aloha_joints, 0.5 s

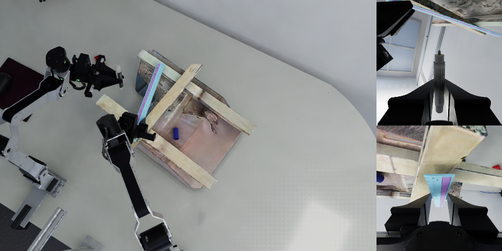R joints 56 108 88 -31 31 32, 349 59 214, 73 16 -67, -22 97 -1, 28. L joints 5 96 61 33 73 -13, 409 157 321, 38 -92 -1, 89 37 -26, 15. Camera 119 -276 1290, 26 16 -95, 50 -86 -1
[0.096, 1.672, 1.064, 0.569, 1.266, -0.227, 0.17, 0.984, 1.877, 1.541, -0.548, 0.541, 0.550, 0.32]

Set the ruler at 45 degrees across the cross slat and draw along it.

[0.092, 1.667, 1.063, 0.568, 1.266, -0.223, 0.00, 0.869, 1.502, 1.116, -0.358, 0.228, 0.203, 0.15]
